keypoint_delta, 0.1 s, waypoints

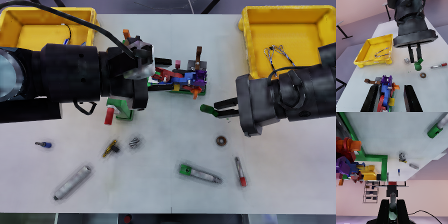R 112 390 121, -78 63 0, -1 0 -100, 7. L -1 317 169, 91 37 19, 8 28 -96, 33. Camera 602, 0 96 29, 100 0 0

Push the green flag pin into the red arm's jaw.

R500499500500501493500501508 L498506489496509487503504495
